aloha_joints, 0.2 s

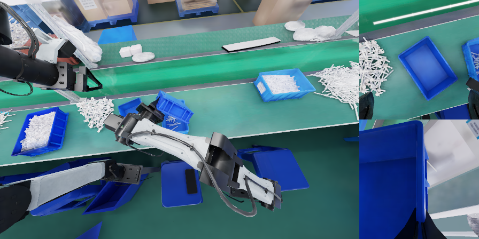R joints 73 143 132 -66 82 -62, 307 123 197, 96 -26 -14, 29 71 64, 4. L joints 12 77 98 -85 7 11, 274 347 310, 46 -3 -89, -2 -100 2, 98. Camera 57 -7 562, 41 9 -91, 10 -99 -5
[0.208, 1.344, 1.717, -1.479, 0.124, 0.195, 0.99, 1.275, 2.503, 2.306, -1.160, 1.423, -1.084, 0.04]

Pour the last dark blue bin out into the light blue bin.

[0.208, 1.344, 1.717, -1.479, 0.124, 0.195, 1.00, 1.276, 2.482, 2.259, -1.118, 1.429, -1.101, 0.00]
